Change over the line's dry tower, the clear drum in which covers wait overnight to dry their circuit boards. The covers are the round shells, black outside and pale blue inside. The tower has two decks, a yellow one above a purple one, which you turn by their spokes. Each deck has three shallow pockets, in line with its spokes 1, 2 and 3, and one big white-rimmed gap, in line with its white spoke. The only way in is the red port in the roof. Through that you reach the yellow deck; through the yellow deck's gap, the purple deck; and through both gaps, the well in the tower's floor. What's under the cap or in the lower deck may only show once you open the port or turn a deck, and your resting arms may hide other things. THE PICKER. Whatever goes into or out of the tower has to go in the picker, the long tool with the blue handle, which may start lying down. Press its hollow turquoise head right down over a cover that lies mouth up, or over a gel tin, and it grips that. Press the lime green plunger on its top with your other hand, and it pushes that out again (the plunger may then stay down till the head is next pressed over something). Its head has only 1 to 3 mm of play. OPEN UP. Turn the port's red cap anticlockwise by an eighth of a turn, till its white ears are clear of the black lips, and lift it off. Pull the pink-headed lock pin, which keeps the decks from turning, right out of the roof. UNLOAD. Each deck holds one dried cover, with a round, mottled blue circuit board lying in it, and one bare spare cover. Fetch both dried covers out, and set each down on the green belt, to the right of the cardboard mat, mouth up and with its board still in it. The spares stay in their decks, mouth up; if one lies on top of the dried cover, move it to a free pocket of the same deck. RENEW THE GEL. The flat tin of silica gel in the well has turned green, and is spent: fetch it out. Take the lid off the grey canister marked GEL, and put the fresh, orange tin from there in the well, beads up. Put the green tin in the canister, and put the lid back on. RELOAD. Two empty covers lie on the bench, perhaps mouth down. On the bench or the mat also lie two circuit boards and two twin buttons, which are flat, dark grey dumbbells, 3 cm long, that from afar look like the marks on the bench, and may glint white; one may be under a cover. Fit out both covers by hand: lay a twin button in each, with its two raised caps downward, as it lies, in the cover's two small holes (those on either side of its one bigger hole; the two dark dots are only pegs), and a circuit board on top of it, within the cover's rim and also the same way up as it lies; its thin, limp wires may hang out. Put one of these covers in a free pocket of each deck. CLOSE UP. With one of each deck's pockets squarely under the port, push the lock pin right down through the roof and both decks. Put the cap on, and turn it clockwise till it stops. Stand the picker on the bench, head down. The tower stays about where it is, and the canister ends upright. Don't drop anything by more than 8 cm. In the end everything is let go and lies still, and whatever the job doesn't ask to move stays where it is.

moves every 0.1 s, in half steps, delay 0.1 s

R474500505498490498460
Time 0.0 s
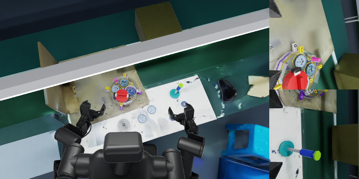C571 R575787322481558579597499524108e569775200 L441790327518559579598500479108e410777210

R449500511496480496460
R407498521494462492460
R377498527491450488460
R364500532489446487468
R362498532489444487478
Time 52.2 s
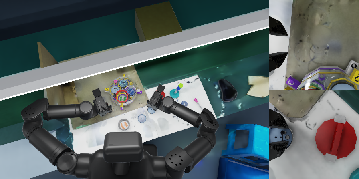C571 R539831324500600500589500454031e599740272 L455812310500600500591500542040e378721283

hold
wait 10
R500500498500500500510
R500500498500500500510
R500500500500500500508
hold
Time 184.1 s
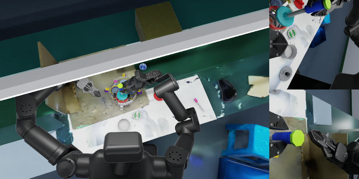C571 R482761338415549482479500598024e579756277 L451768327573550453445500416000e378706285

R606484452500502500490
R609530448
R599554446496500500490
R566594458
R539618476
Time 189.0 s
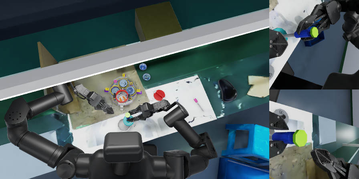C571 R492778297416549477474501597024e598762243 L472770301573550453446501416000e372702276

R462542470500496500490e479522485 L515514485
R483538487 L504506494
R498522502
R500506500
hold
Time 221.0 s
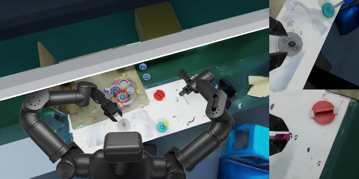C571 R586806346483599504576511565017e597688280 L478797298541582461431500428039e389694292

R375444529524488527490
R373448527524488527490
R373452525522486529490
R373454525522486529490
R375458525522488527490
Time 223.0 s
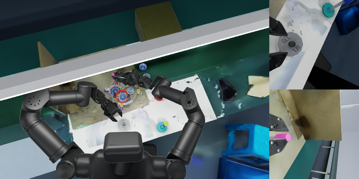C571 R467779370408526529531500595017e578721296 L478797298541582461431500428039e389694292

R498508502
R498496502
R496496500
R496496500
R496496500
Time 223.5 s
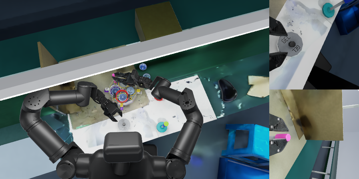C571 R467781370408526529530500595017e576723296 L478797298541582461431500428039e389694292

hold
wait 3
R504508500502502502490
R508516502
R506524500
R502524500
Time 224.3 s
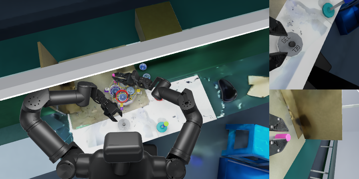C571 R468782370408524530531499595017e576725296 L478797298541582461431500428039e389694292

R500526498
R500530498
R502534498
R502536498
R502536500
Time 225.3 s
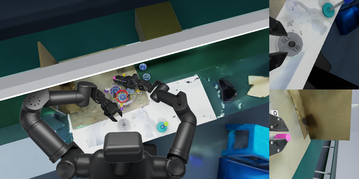C571 R468796370408524530531499595017e570734295 L478797298541582461431500428039e389694292

hold
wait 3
R500510500
R500518500
R500524500
R500524500
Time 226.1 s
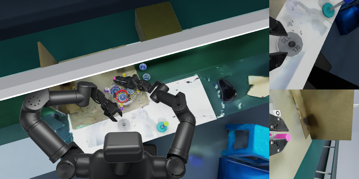C571 R468798370408525530531499595017e569736295 L478797298541582461431500428039e389694292

R500524500
R500522500
R500520500
R500520500
R500512500
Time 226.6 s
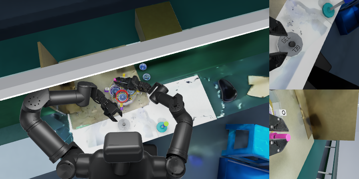C571 R468803370408525530531499595017e566740294 L478797298541582461431500428039e389694292

hold
hold
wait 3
R500500500500500500524
R500500500500500500524
R500500500500500500521
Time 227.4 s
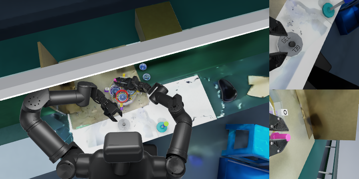C571 R468804370408525530531499595025e566741294 L478797298541582461431500428039e389694292

R500500500500500500509
hold
hold
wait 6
R522488493
R545476485
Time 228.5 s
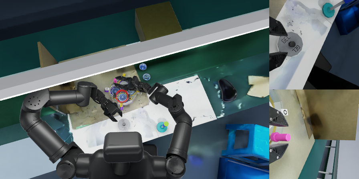C571 R468804370408525530531499595040e566741294 L478797298541582461431500428039e389694292

R583464481496504492500
R603456474493508486500
R623450471491514480500
R626452469487516477500
R630458467486516473500
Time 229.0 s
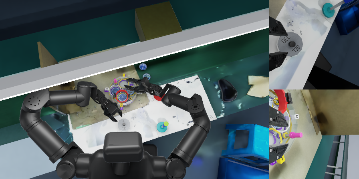C571 R491798363414538534538503592040e589724288 L478797298541582461431500428039e389694292

R632462469488518473500
R632486467486518473500
R630504467486518473500
R626530469487516475500e546484433
R621546471489516477500e537500442
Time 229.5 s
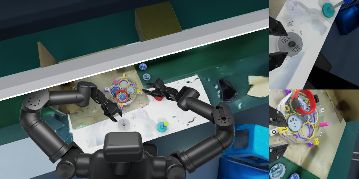C571 R522796354431561539552504586040e608706272 L478797298541582461431500428039e389694292

R615562470487516477500
R611570470487516477500
R599578479489516479500
R589588483489514479500
R544578496491508486500
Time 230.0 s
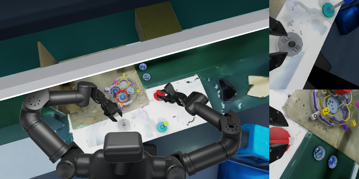C571 R553814347453579540565500576040e613707263 L478797298541582461431500428039e389694292

R502562508496502494500
R488532509
R496512500
hold
hold
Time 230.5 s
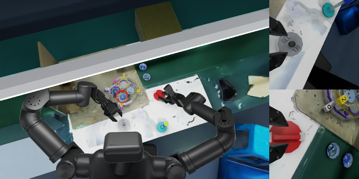C571 R555824348458582538566500575040e610710269 L478797298541582461431500428039e389694292

hold
R490512507
R483526513500498500500
R481534511
R485532511
R492520504
R498508500
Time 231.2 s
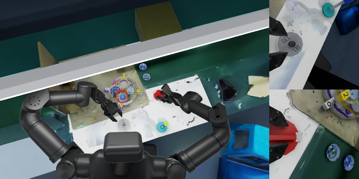C571 R552830351457582538566500575040e606713274 L478797298541582461431500428039e389694292

R500502500500500500460
R500500500500500500460
R498500500500500500470
R500500500500500500489
R500500500500500500489
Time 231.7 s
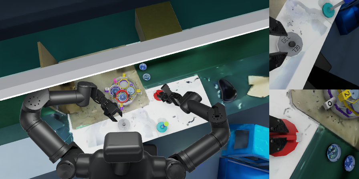C571 R552830351457582538566500575012e606714274 L478797298541582461431500428039e389694292

R500500500500500500489
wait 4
R500476500
R500452500
R474418501500486502490
R450400499502472502490
R426394500504460500490
R416398495502452500490
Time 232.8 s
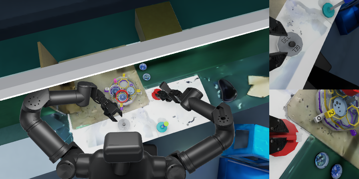C571 R545815348452583530554501584012e607705273 L478797298541582461431500428039e389694292

R406398495504448500490
R406398495504448500490
R397410492502442500490
R390420494504438502490
R383448490504436502490e427494564
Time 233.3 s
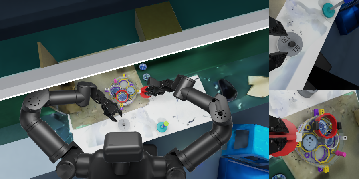C571 R520793344443582503508501600012e598695281 L478797298541582461431500428039e389694292

R377470487502432500490
R371496481500428500490
R369510483502428500490
R389534484500440500490
R405548487500452500490
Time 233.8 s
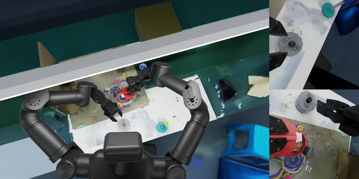C571 R490788340452582470447500585012e574699298 L478797298541582461431500428039e389694292

R448556493500474500490
R476552497498490502490e468558506
R498532502e494536500
R494510498
R496498500
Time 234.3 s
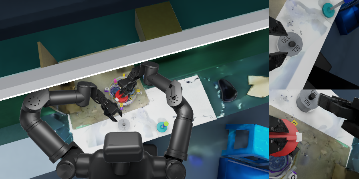C571 R480799339458582461433500574012e559712303 L478797298541582461431500428039e389694292

hold
hold
R500504502502502500490
R502512504502506500490
R506516502
R506518502
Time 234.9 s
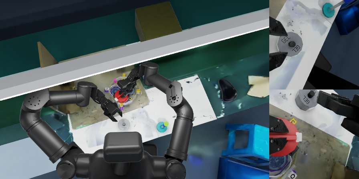C571 R479799339456582463434499575012e559713303 L478797298541582461431500428039e389694292

R506516502
R508514500e504516498
R508514500e504514498
R506512498
R508514500
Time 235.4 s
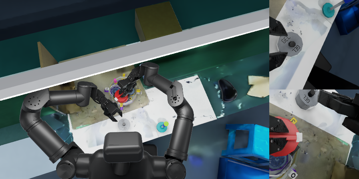C571 R479800339456582463434498575012e560714302 L478797298541582461431500428039e389694292

R508514500
R508512500
R508512498
R508512498
R508512500
R508512500
R508512500
R508512500
R508512500
R508512498
R508500498
R508488500
R508490500
R502492504
R502498502
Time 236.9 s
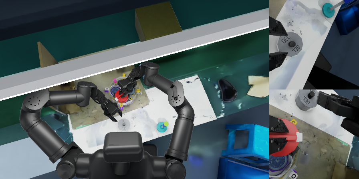C571 R480799339456582463435499576012e561713302 L478797298541582461431500428039e389694292

hold
R502506502502500498490
R504512504504500496490
R502516502
R500514500
R500510500
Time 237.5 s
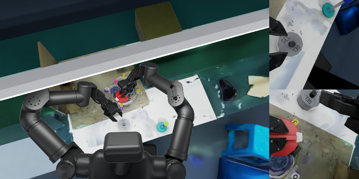C571 R480800339458583464435499576012e560713302 L478797298541582461431500428039e389694292

R500506498
hold
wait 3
R500502500500516500490
R500502500500530500490
R502500502500544500490
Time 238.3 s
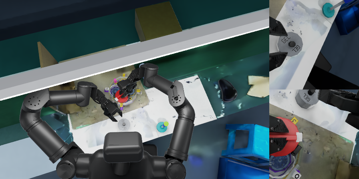C571 R480801339456583466438500578012e561712302 L478797298541582461431500428039e389694292

R502500502500550500490
R504500502500552498490
R504500502500552498490
R502500500502552500490
R502500498502552500490
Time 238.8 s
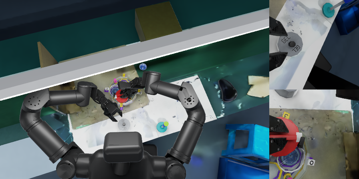C571 R480801340446583488479500598012e573705299 L478797298541582461431500428039e389694292

R502500498500542500490
R502500498500532500490e518514493
R502500500500518500490e512514495
R502500500498506500490
R502502500498502500523
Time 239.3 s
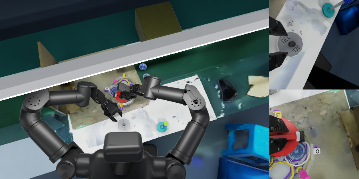C571 R480801340445583507512499599013e578706296 L478797298541582461431500428039e389694292

R502502500500502500523
R502500500500500500519
R502500500498500500507
hold
hold
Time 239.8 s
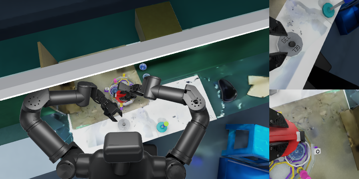C571 R480801340445583507513500599034e579706296 L478797298541582461431500428039e389694292

hold
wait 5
R516478497
R530456496
R536414500
R536388500
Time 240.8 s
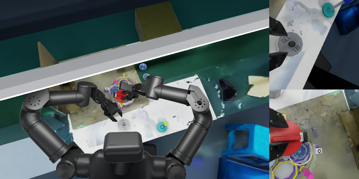C571 R484796339445584506513502599034e582703294 L478797298541582461431500428039e389694292

R536380504
R542386504
R536450502
R526510503
R516530493
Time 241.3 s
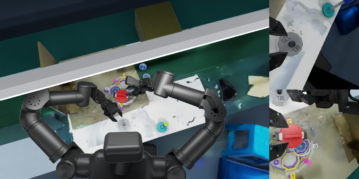C571 R493776339445583507513500599034e591692287 L478797298541582461431500428039e389694292

R506514496
hold
hold
hold
hold
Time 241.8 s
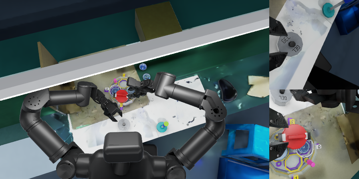C571 R495779338445583507513500599034e592693286 L478797298541582461431500428039e389694292

hold
hold
hold
hold
hold
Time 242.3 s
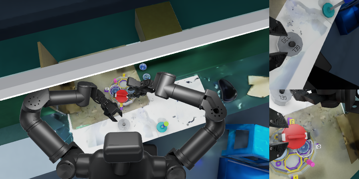C571 R495779338445583507513500599034e592693286 L478797298541582461431500428039e389694292

hold
hold
hold
hold
hold
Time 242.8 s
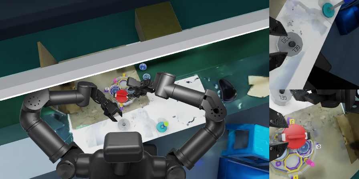C571 R495779338445583507513500599034e592693286 L478797298541582461431500428039e389694292

done
